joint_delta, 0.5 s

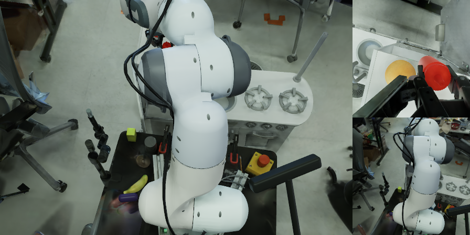R joints 6 23 13 -103 -7 115 1, 575 176 122, -15 -8 -99, -37 93 -1, 32. Camera -190 7 1106, 45 8 -89, 17 -98 0

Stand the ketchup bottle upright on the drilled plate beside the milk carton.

R441274482102552681428468
